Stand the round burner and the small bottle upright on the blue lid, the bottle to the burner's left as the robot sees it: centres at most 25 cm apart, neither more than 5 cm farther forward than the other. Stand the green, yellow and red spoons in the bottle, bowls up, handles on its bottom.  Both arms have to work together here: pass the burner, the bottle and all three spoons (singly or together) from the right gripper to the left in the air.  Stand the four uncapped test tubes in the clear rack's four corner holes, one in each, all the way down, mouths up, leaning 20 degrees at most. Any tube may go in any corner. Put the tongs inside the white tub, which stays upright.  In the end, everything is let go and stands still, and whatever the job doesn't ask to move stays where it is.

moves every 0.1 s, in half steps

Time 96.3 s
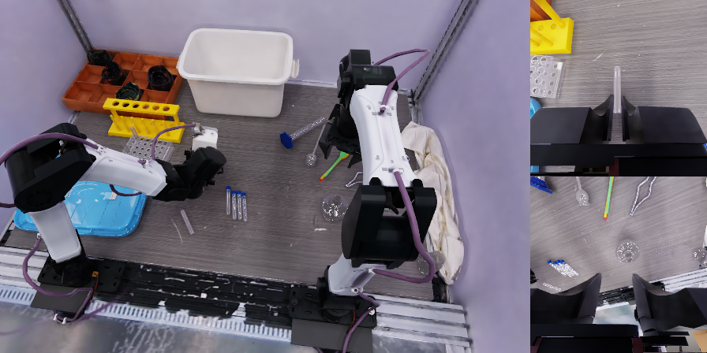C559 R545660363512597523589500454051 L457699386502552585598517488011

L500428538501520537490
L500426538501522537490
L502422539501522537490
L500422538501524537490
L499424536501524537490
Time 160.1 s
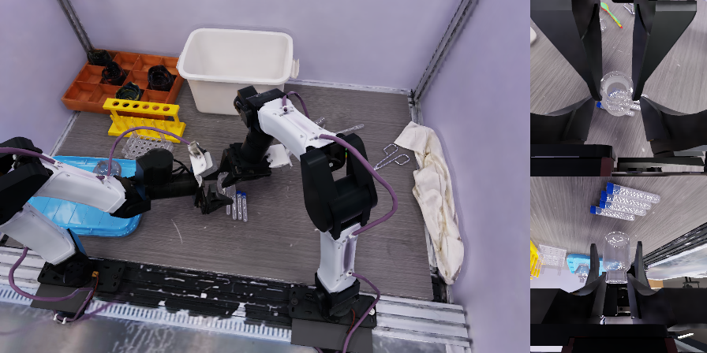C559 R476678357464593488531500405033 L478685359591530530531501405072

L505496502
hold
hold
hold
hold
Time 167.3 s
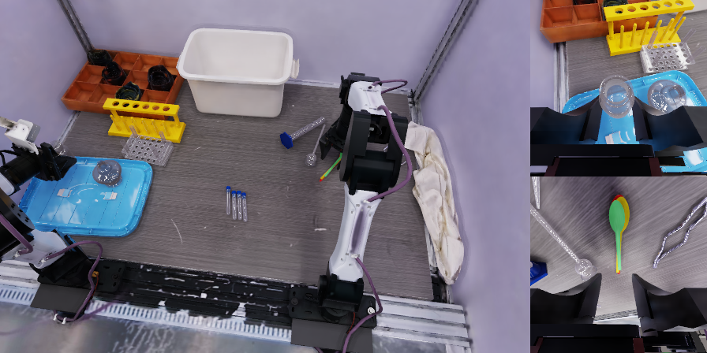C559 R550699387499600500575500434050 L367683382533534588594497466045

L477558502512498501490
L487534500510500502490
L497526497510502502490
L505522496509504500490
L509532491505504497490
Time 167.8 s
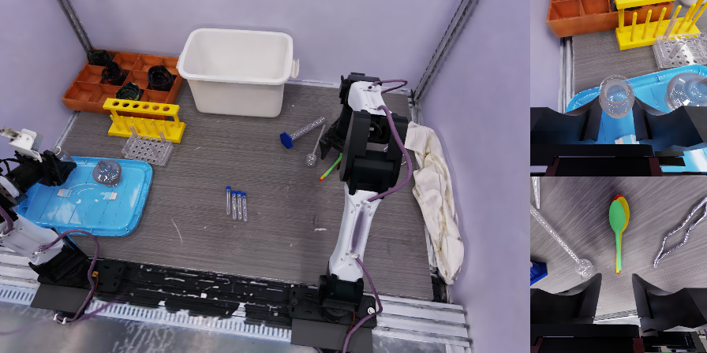C559 R550699387499600500575500434050 L362691384530532590595502468045

L512536488502504495490
L512528488502504495490
L513522490502504495490
L514522487502504495490
L517524485501504493490
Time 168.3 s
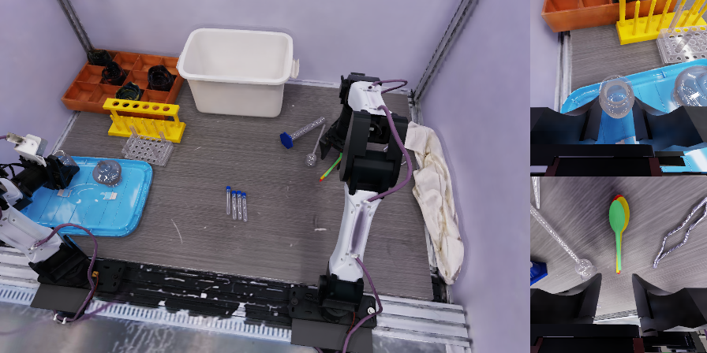C559 R550699387499600500575500434050 L362695384529531590595503468045

L517526485501504493490
L517520485499504494490
L517512485498504492490
L517506485499504494490
L517506485498504492490
L517506485498504492490
L517506485498504492490
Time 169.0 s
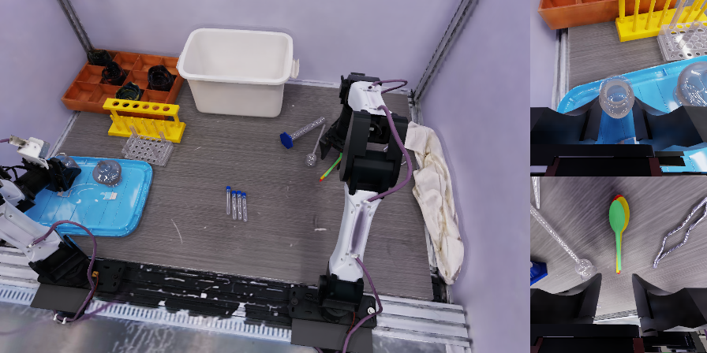C559 R550699387499600500575500434050 L362697384530531590595503468045

L517506485498504492490
L512504488499504494490
L507502492
L505502496
L504502498
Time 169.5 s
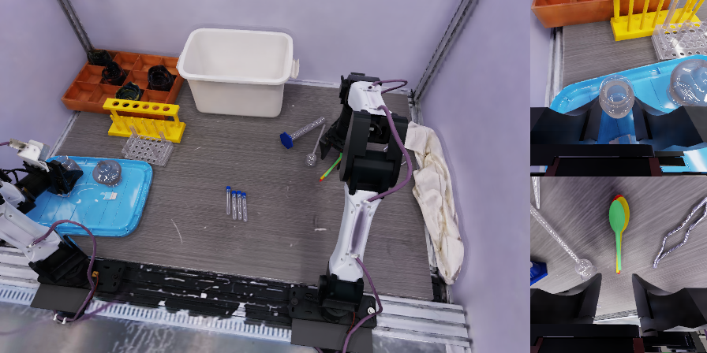C559 R550699387499600500575500434050 L364698383532530590594500467045

hold
hold
hold
hold
hold
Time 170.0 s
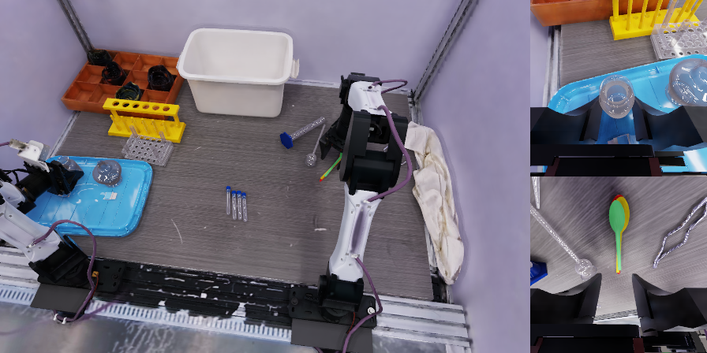C559 R550699387499600500575500434050 L364698382532530590594499466045

R500498500501500502480 L498500501501500502528
R500498500500500500480 L498500501501500502528
R500498500500500500486 L498500501501500502526
hold
hold
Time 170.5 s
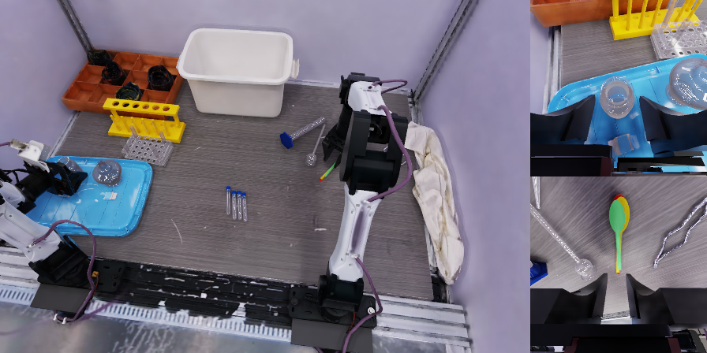C559 R550699387499600500575500434031 L364698382533530590594499466072

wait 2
R502510499 L497488503503498503500
R504522500 L495476504506498508500
R504540500 L493456508513498514500
R506556499500502500500 L489440509517498518500
R504564498 L489432509519498522500
R505562502 L490434507518498520500
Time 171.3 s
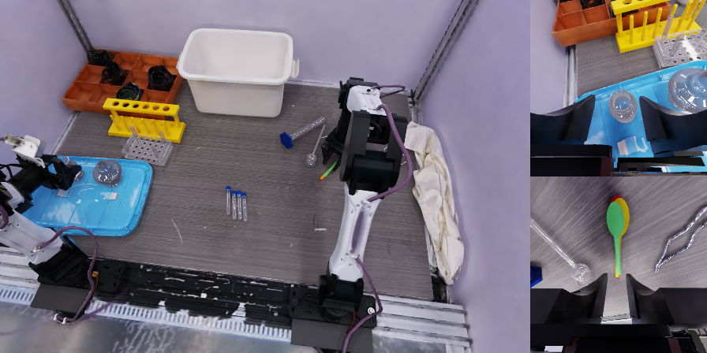C559 R550703386499600500575500434031 L363689384530524592593513467072

R505556502 L494446505514498516500
R505546502 L495458503512498512500
R505538497 L496468502509498509500
R505532497 L496472502508498507500
R504530494 L496474502508498507500
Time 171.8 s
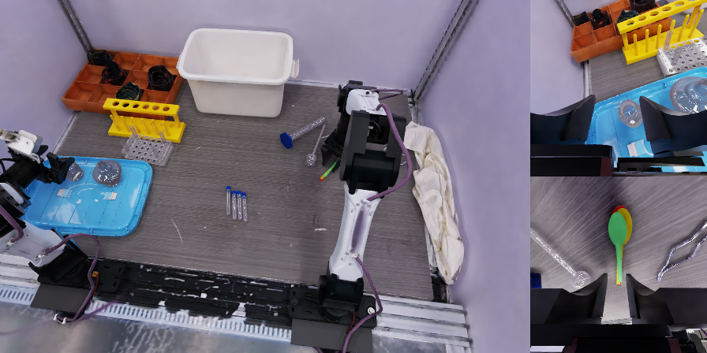C559 R550705387500600501575501434031 L362680385528519594592524468072

R504530494 L498476501505498506500
R503530492 L496478502505498506500
R503528492 L496478502505498506500
R502518495 L496482502504498505500
R500506500 L496486502
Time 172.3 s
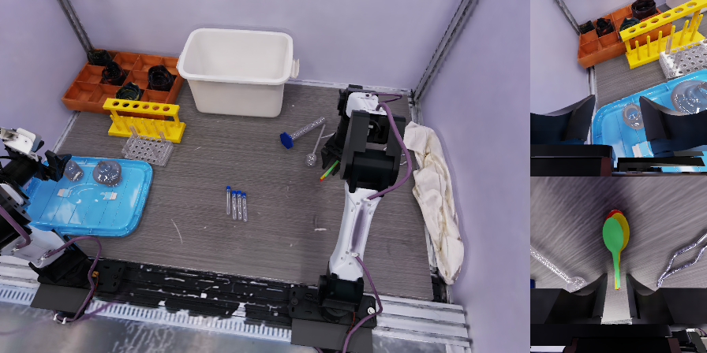C559 R551708386499600500575501434031 L362676385527517595590529469072

R500506500 L496490502
R500506500 L496494502
R500506500 L496496502
R500506500 L496498502
R500506500 L496498502
R500506500 L496498502
R500506500 L496498502
R500506500 L496498502
R500506500 L496498502
R500506500 L496498502
R500506500 L496498502
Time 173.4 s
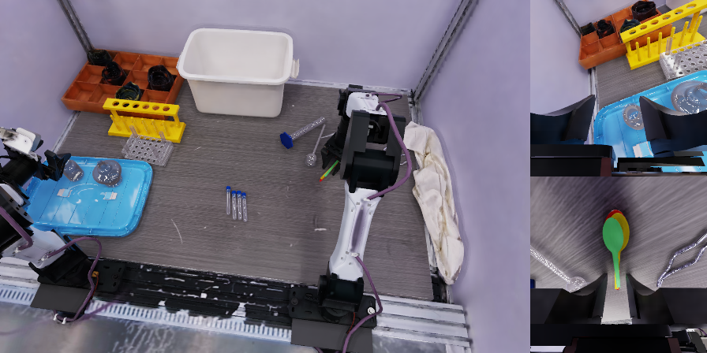C559 R551708386499600500575501434031 L362676385527516595590530469072

R500506500 L496498500
R500506500 L496498502
R500506500499500498470 L496498502500500500460
R500506500499500498470 L498498501500500500460
R498506501500500500481 L498498501501500502471
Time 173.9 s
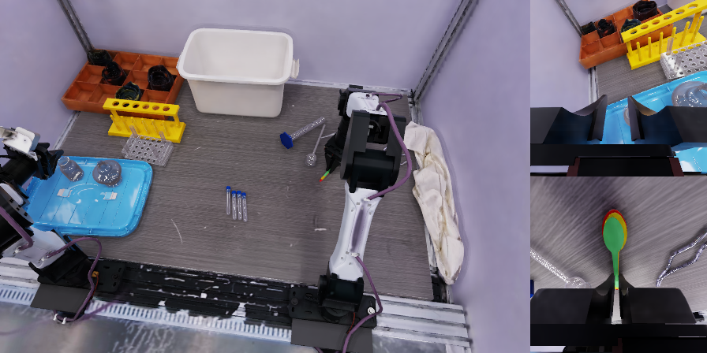C559 R551708386499600499575500434006 L361676385526516595591530470032

R499504503
R499506503
R499506503
R499504503
R498492505504500498496 L516498497497502493500
R500480509508500498496 L532494492491504486500
R500454513514498498496 L560490486482508475500
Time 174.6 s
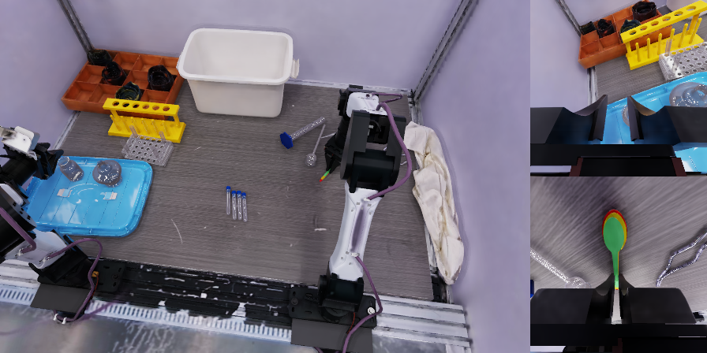C559 R551708386499600499575500434006 L363674384527517595591528469032

R499430518522498496496 L581490480473510466500
R499430518522498496496 L569498483474508468500
R479412507530492499496 L570508479466506465500
R461398496537484503496 L571516476461504463500
R450400488535480504496 L570514479464506466500
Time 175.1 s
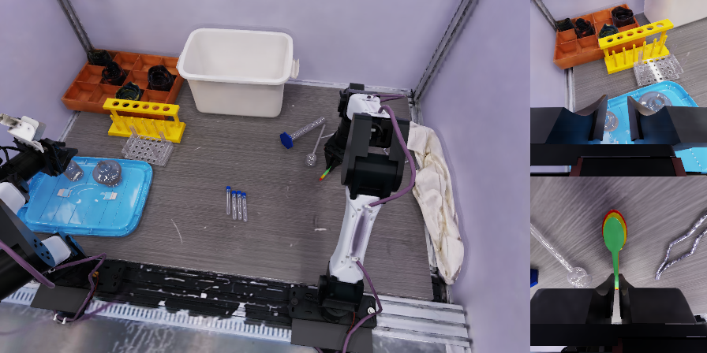C559 R549704384500600507576505435006 L376670382536524590592510461032

R436400485538472507496 L575506476463506468500
R428410487539468508496 L572508476462504469500
R427424476535468510496 L573506477462504469500
R424426473534466511496 L577504476461502472500
R423424476536464512496 L578502473457500474500
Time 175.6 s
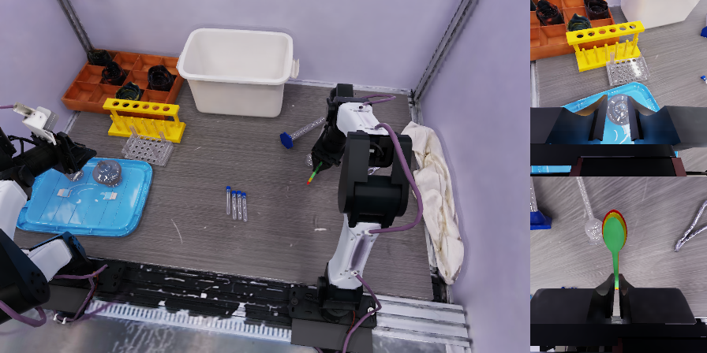C559 R537694378492598521584518449006 L390669378545534582589489456032

R426426479536466512496 L576502474459500477500
R424426478536466512496 L576498474458498480500
R424426478537464514496 L578500473456496481500
R424430478534466513496 L576500474457496482500
R424434478535466515496 L575496476458494486500
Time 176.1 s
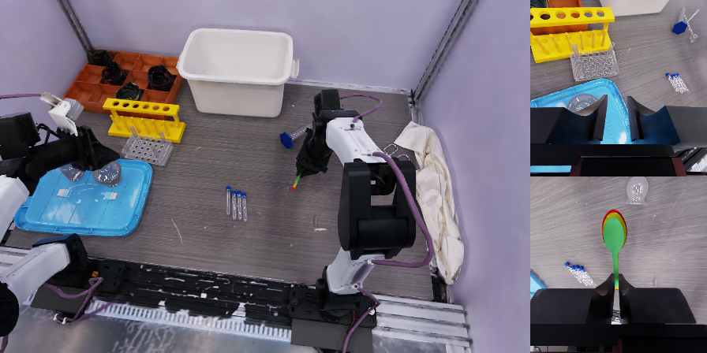C559 R523687371481593532590529469006 L408666374553547571585471455032

R424438482535466515496 L573496477460492490500
R422442483535466515496 L578494477459490492500
R439448493529474511496 L553500487467490495500
R438448495529472511496 L550500488468488497500
R437448496530472513496 L554498488469486499500
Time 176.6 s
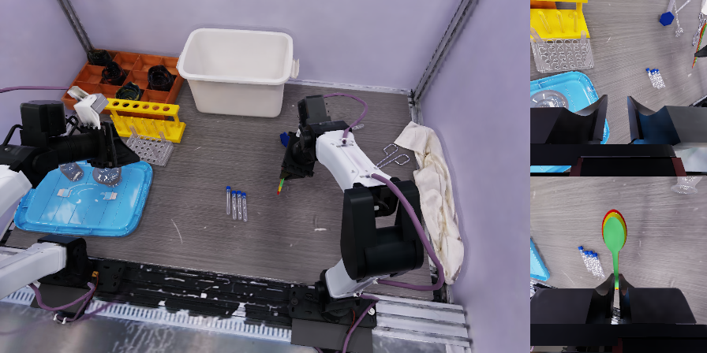C559 R512684367470588538592537486006 L421664369555558560583460462032

R425450490531468514496 L572494484468490502500
R438450493528474513496 L560490488476492500500
R435448497531474514496 L554492493478488504500
R432450500532472516496 L555496490477486506500
R421452495532468516496 L573492486475488507500
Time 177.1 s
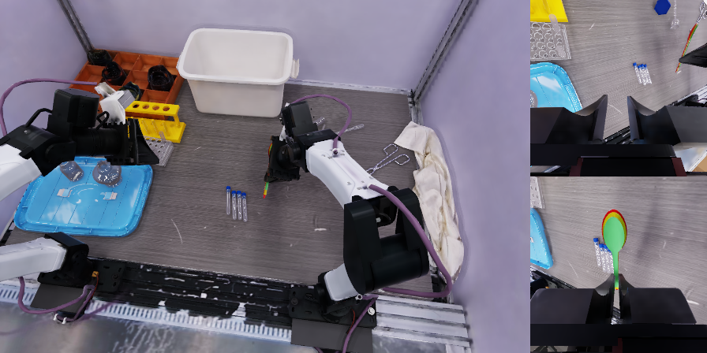C559 R501682364460583540590543503006 L436662366554568550584457468032

R434452500529472515496 L559492490482492504500
R427450503533472518496 L526500499488488503500
R418450505535468519496 L501504506495488503500
R415450502535468519496 L496504506497490503500
R403450505536464521496 L499502507
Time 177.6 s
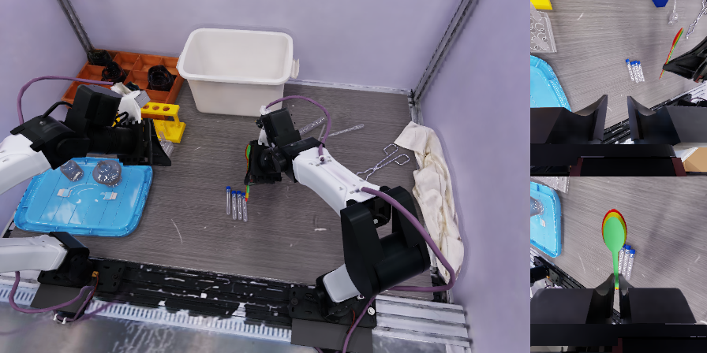C559 R488681362448576540586547521006 L441662364551572547586456474032

R401454510537464523496 L499500507
R407460512534466522496 L502498508
R401470510532464523496 L503498507
R399472511532462523496 L503500505
R404468511531464523496
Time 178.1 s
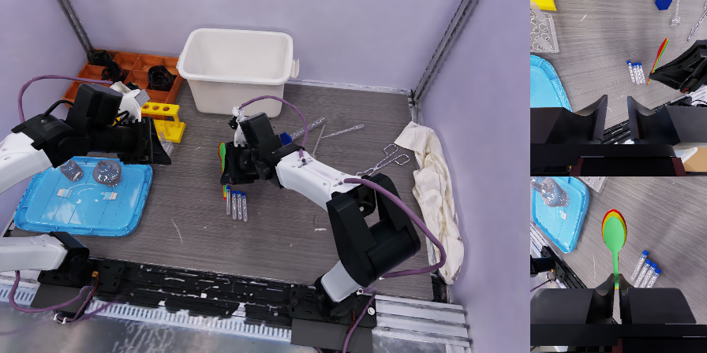C559 R472681362435566537575551542006 L441662365550573547587457475032

R399464511533462524496
R400456513534464526496
R401450515534464526496
R421444514531472523496
R428434520531476523496
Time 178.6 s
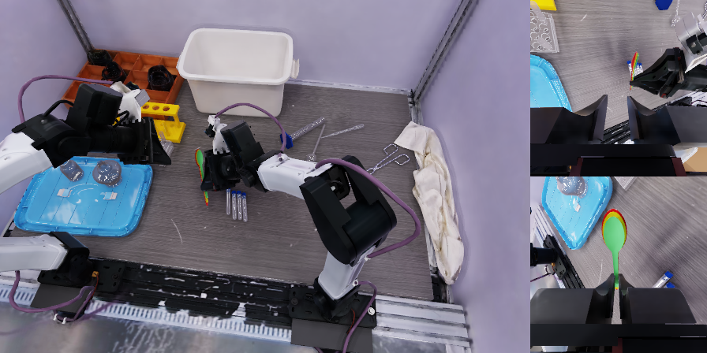C559 R459686361425560529564552556006 L441662365550573548587457476032

R431426523531478525496
R431426523531478525496
R434432519528478522496
R443436515525480521496
R448434515524482520496
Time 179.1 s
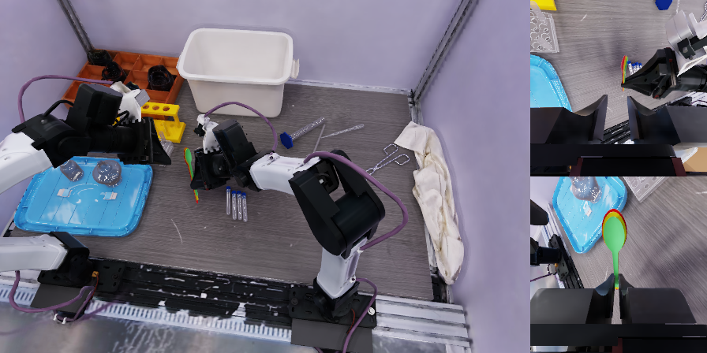C559 R452685362420554526557553564006 L441662365550573548587457476032

R449434514524484520496
R449434514524484518496
R450434516524484518496
R457436516524486518496
R465436514521488517496
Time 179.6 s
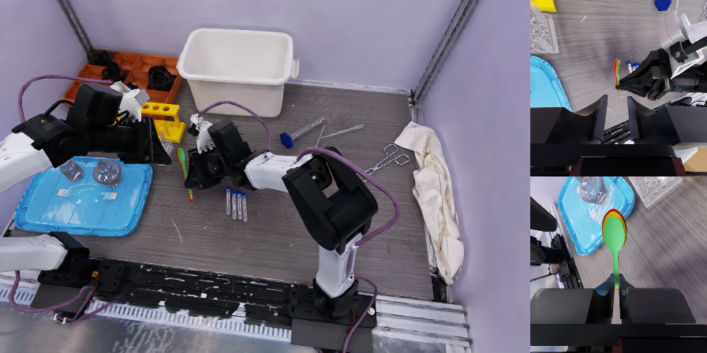C559 R449685362418551525552552567006 L441662365550572548587457475032

R468438512520490515496
R470438512520490515496
R472440511517490514496
R472440511517490514496
R476444509517492512496
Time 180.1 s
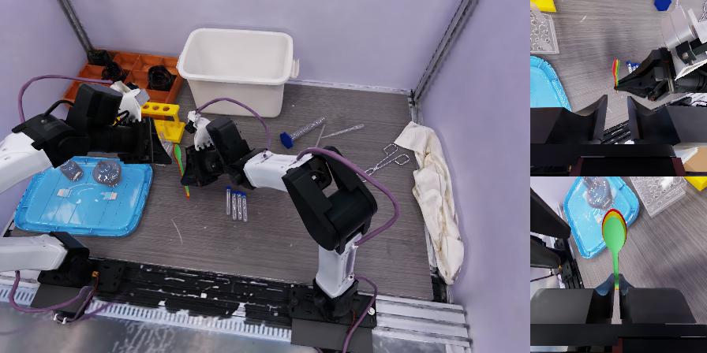C559 R446681363415547524549551571006 L441661365550572548587457475032

R484458508513494509496
R494476501507498506496
R500486500
R502490499
R502490499
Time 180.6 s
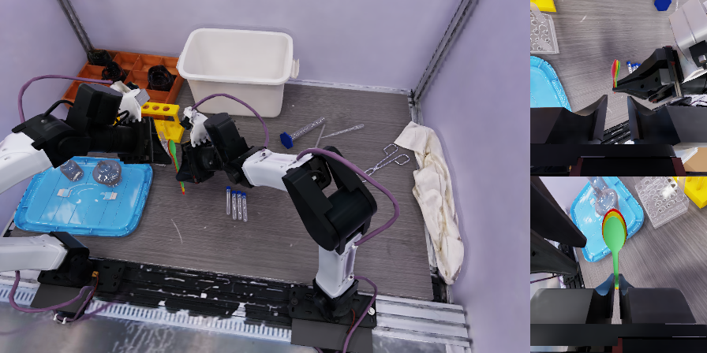C559 R444678364413544524546550574006 L441661365550572548587457475032

R502490499
R502492499
R502496499
hold
R502506499
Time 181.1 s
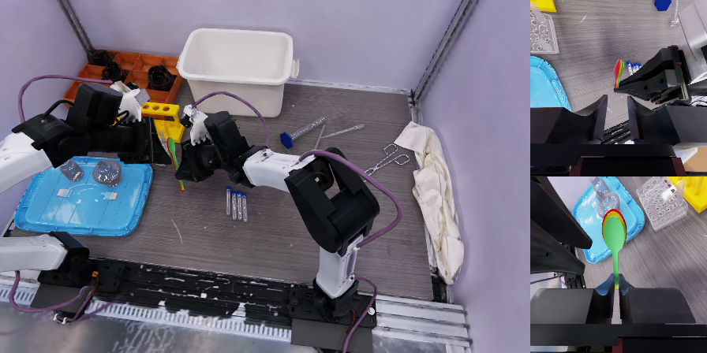C559 R444676364413543525545549574006 L441661365550572548587457475032

R502506499
R502506499
R502506499
R502506499
R502506499
R502506499
R502506499 L503506503
R502506499 L507510506
R502506499 L512518512
R503506501 L515528519
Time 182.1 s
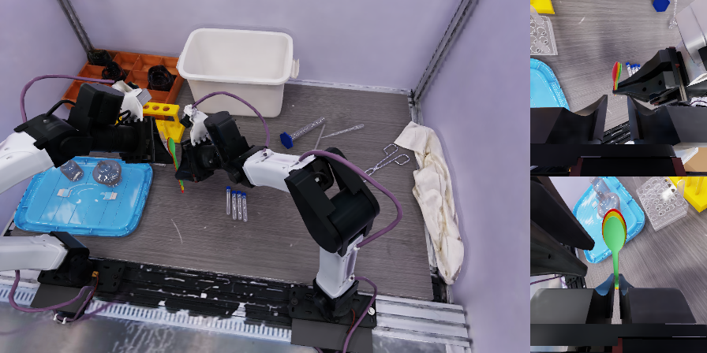C559 R444676364413543525545549574006 L442662366550572548586456474032

R502506499 L512526516
R503506501 L511526515500500500500
R502506499 L511520515
R502506499 L513520514
R502506499 L509518511
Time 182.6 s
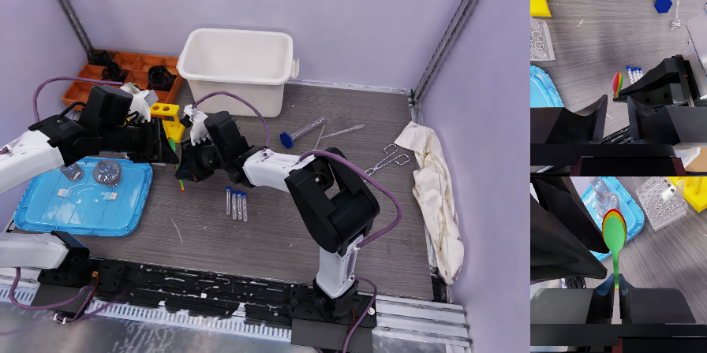C559 R444676364413543525546549574006 L444666368551572548586456474032

R502506499 L509518509
R502506499 L507518510
R502506499 L508520512
R502506499 L508522512
R502506499 L506520508
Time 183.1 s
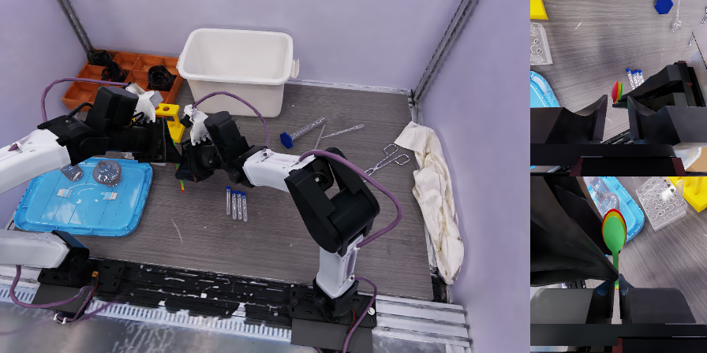C559 R444677364413543525546549574006 L446668370551572548586456474032

R502504499 L503514505
R502504499 L502510504
L499510503
L498510501
L498510501
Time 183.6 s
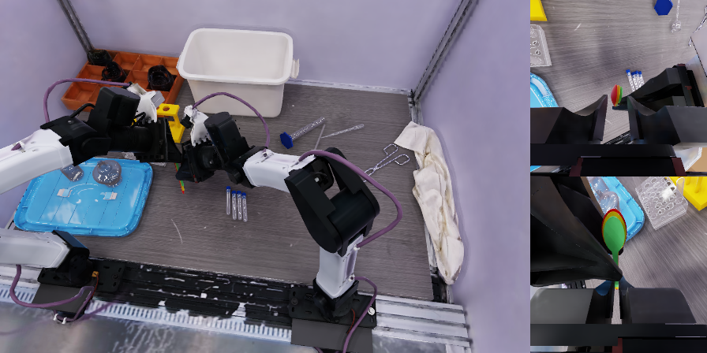C559 R445677364413543525546549574006 L447668371551571548586456473032

L498510501
L498508501
hold
hold
hold
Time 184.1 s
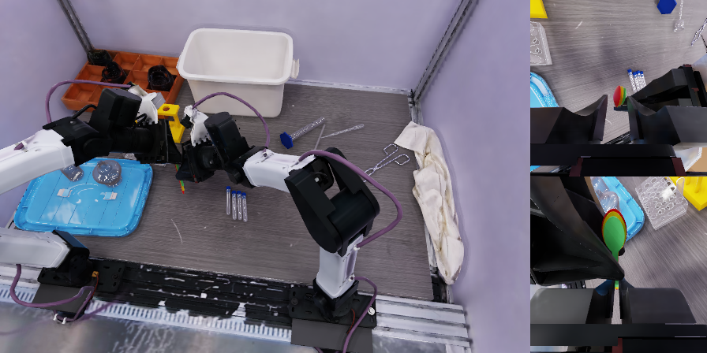C559 R445677364413543525546549574006 L446670371550572548586456474032

hold
L500498500500502500468
L500498500500502500468
L500498500500502500480
L502496499500502500494
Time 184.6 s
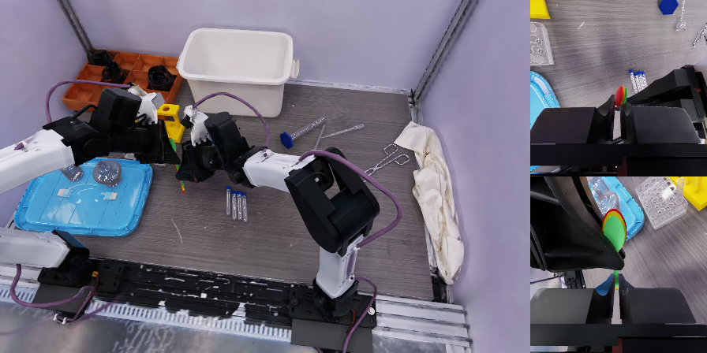C559 R445677364413543525546550574006 L446670371549573548587457475007

L502496499500502500494
L502496499500502500494
L502496499
L502496499
L502496499
L502496499
L502496499
L502496499
L502496499
L502496499
L502496499
L502496499
L502496499
L502496499
L502496499
R500500500500500500526 L502496499
R500500500500500500526 L502496499
R500500500500500500522
hold
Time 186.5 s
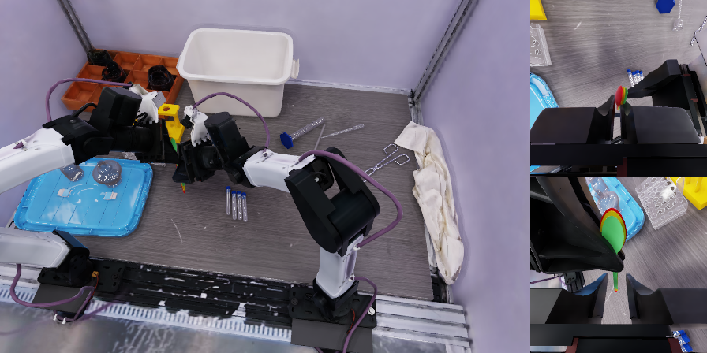C559 R445677364413543525546550574030 L447669371551572547586457473007

L496504502
L496504502
L496504502
R512494497 L496504502
R523490494 L496504502
R552486494498506496500 L496504502
R575476496498512496500 L496504500
R571464501501512497500 L497504499
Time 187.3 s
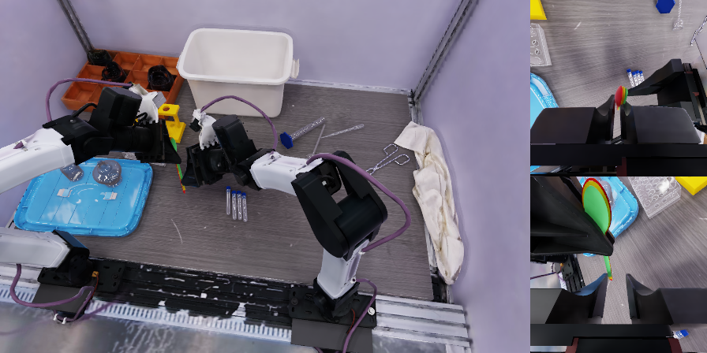C559 R452678363416547527550550571030 L447669371551572547586457473007

R573468510501520497500 L479500497502498499494
R576486516497524493500 L460496494504496498494
R580506516491528491500 L450494492506496499494
R587510522490534487500 L429492489508496498494
R585504522491536489500 L417494483509496500494
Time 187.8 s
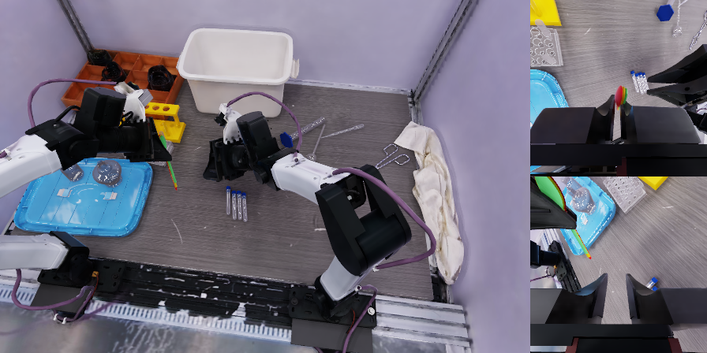C559 R466678366423551538562549562030 L440666371550568553587457474007

R584500521491536489500 L408496476507498501494
R565496516492528493500 L432502476
R565500516492530493500 L436502476505504502494
R569506517490530493500 L434506475505504502494
R581508518490536492500 L417506472506502504494
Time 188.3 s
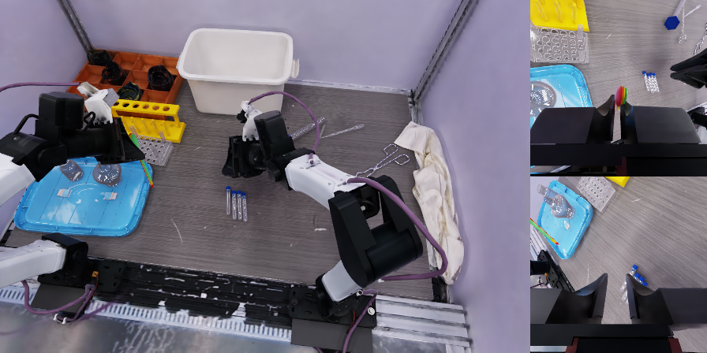C559 R478679370432557547573547549030 L424662370546564562588460475007

R567502516492530493500 L436504476505502502494
R567498516492530493500 L443500478508504503494
R568500515492530493500 L442506480508506503494
R581502518490534492500 L426504483511504504494
R568500515493530494500 L441504486510504502494
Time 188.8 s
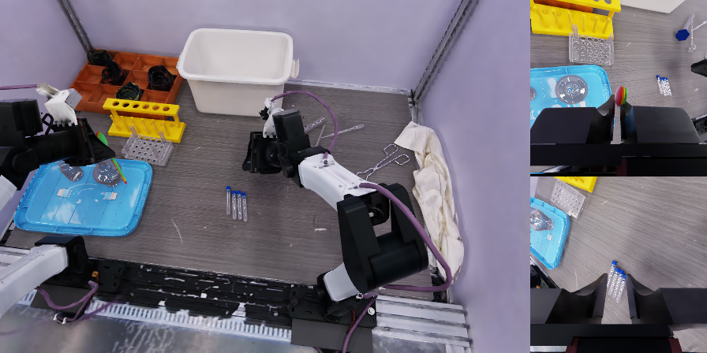C559 R492680374445562555583545533030 L407659369539558571591465479007

R567502511492528493500 L450500488511508504494
R569502512492530493500 L451500494513510505494
R582504515490534492500 L436496499517506508494
R568500513493530494500 L449496499513504505494
R566498514492530493500 L456492505516508506494
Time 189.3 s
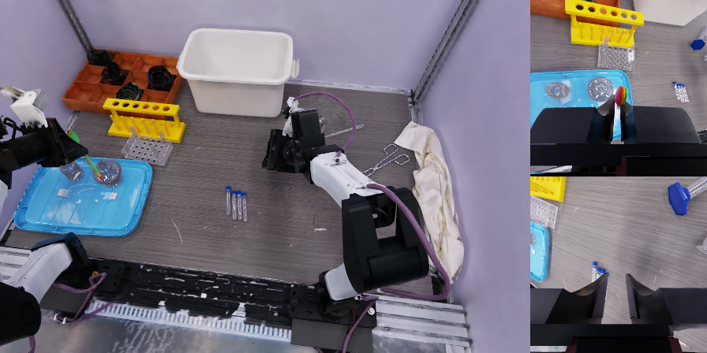C559 R504683377457568560589542516030 L393657370532553579594473480007

R567494517492530493500 L455486512519510507494
R583494521492534493500 L439478521522506510494
R568488524495530494500 L452480520519504509494
R567484526497530493500 L452470531523506511494
R567482531497530493500 L447458538529504515494
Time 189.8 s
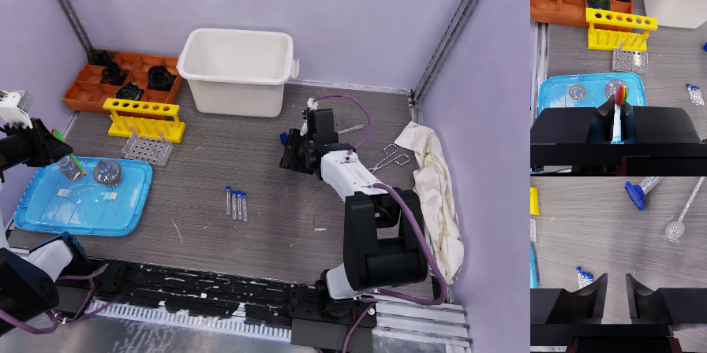C559 R516685378470573561593538500030 L382657372527550582596479481007

R579486534494534492500 L428452544533502518494
R567490531495530494500 L441454538530500517494
R571496529492532493500 L441456540529502520494
R576498527491534491500 L440462541528502522494
R587496531491536491500 L430464543529498524494
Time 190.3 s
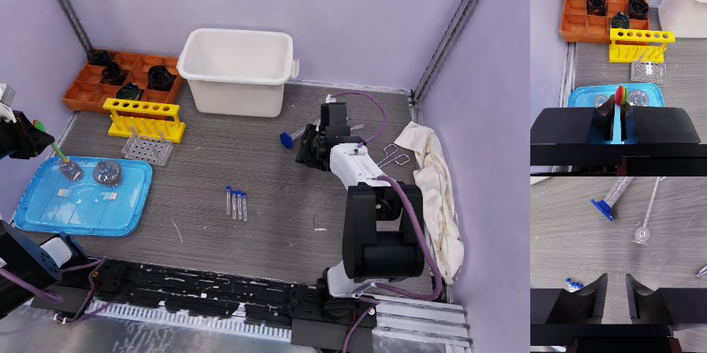C559 R529686382484577561593533483030 L370655378519543588598490484007

R599496534491540489500 L443482535524498520494
R601496533491540489500 L463504526520502515494
R594498532491540489500 L482524517516504510494
R597498530491540489500 L491530509509504505494
R598498527488542488500 L496518506507504501494
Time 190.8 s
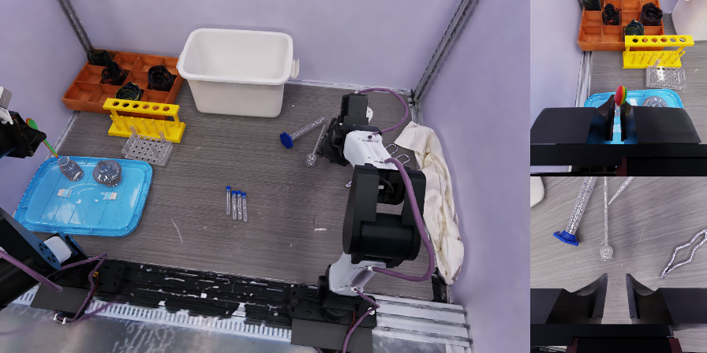C559 R546688386501581558589526462030 L364657382514538592599499485007

R598496527488540488500 L496502506507504501494
R600498527488542488500 L497500503506504499494
R601498524488542488500 L500504500504504498494
R600500522488540488500 L502506499503504497494
R604500520486542489500 L502508499501504497494
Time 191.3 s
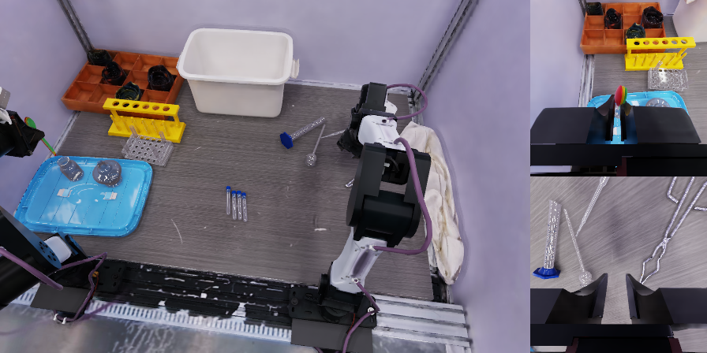C559 R563690391518585550580517443030 L363656382514535592599501485007

R606500520485542487500 L504506500
R603500519485542487500 L503504501
R602502517485540487500
R603502514485538487500
R600502511486538489500
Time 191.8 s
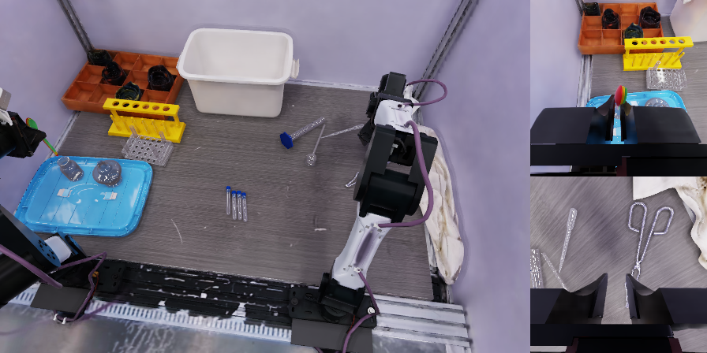C559 R581691397531587539568508427030 L364657382516535592599500483007

R598506512487532491500
R590508509490526492500
R578510508490520492500
R557506500492516493500
R547502502495512494500
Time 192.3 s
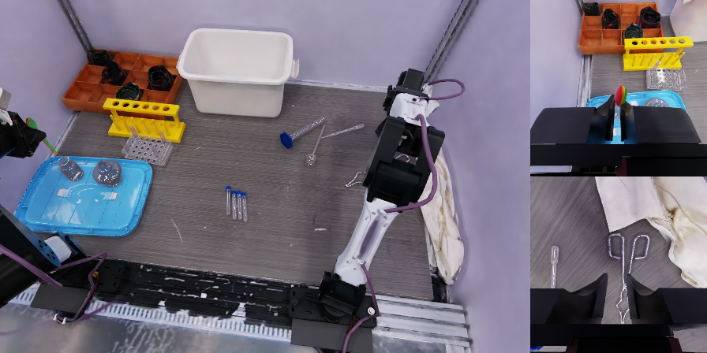C559 R594695400537588531560503420030 L364657382516535592599500483007

R541500503496508495500
R543498507497508495500
R542498505497506495500
R536500501497506495500
R533498505497504495500
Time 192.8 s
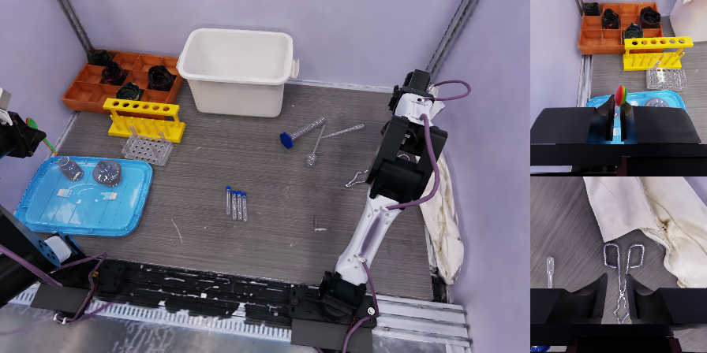C559 R599697401538588530558503418030 L364657382516535592599500483007

R532498507497504495500
R535496508497504495500
R530496504498504496500
R524496500
R518494496
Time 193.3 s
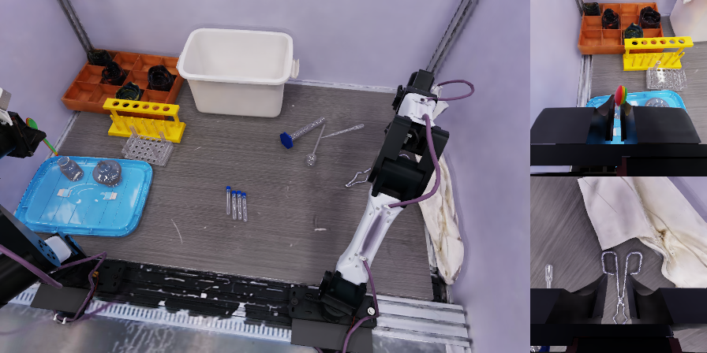C559 R602697402539587529557502418030 L364657382516535592599500483007

R513492500
R512492501
R512492501
R511494499
R509496496
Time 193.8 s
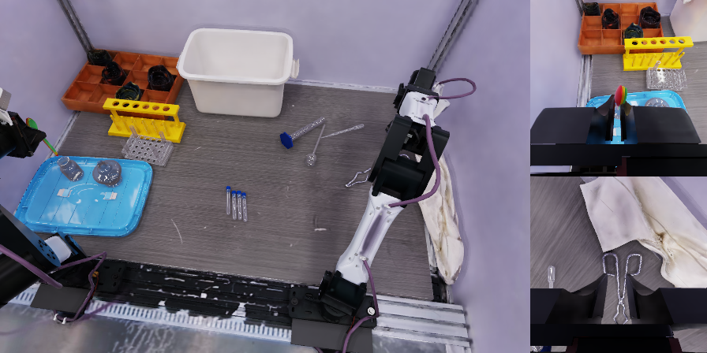C559 R602696402539587530557502418030 L364657382516535592599500483007

R508500494
R505502496
R504500498
hold
hold
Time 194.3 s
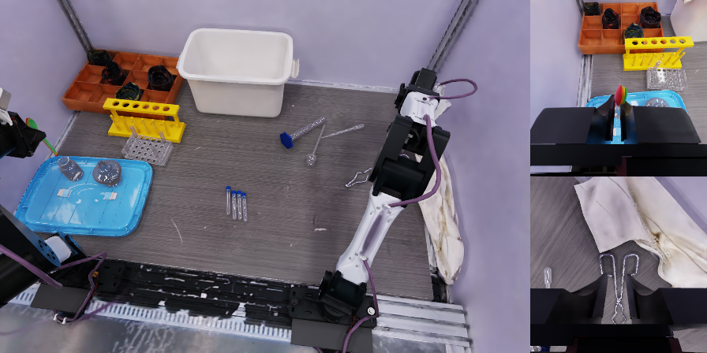C559 R603697402540587528556501417030 L363657382515535592599500483007

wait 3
L502506499
L502514499
L502518499
L498514501
L495506504
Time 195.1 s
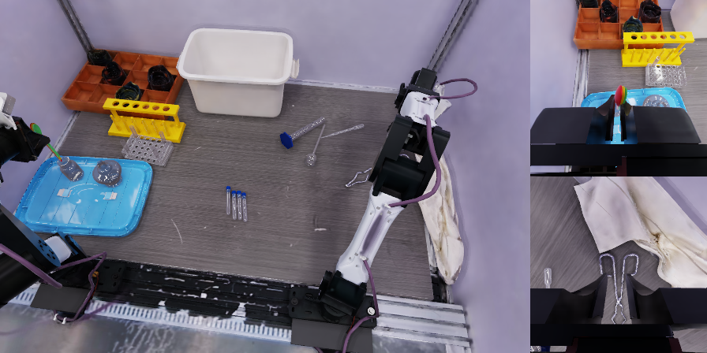C559 R603696402540587528556501417030 L364661381516537591599498484007

L494502507506500504494
L494502507506500504494
L496502506506500504494
L496504506506500504494
L494506507506500504494
